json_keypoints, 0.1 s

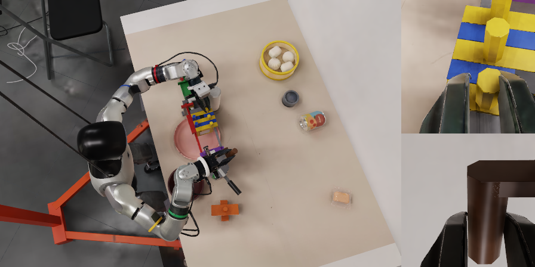R 386 -89 306, 95 24 -20, -23 97 6, 17. L 363 133 171, 21 -80 -56, -97 -25 0, 12. Camera 224 -340 1413, 7 29 -95, 97 -24 0
{"right": {"points": [272.4, -117.1, 331.0, 390.7, -106.8, 305.3, 382.0, -70.4, 307.6]}, "left": {"points": [337.8, 228.9, 238.9, 347.1, 129.0, 171.1, 378.3, 137.1, 171.2]}}

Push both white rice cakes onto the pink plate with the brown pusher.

{"right": {"points": [272.4, -117.3, 331.0, 388.7, -98.5, 306.0, 384.1, -79.1, 307.2]}, "left": {"points": [337.9, 226.2, 237.7, 352.1, 128.0, 169.4, 371.5, 132.9, 169.3]}}
